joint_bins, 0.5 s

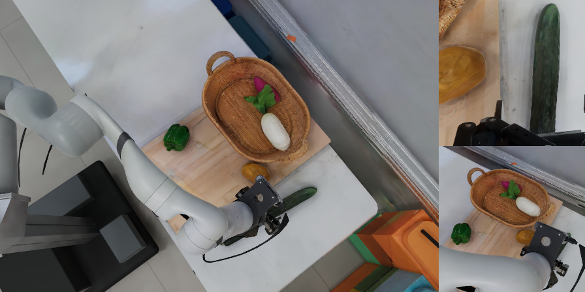R joints -133 -121 -51 -45 137 66 269, 680 -282 83, 49 8 -87, 48 -85 19, 87. Camera 531 -313 1102, 4 23 -97, 99 -16 0

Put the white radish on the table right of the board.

164 127 81 86 186 97 189 255
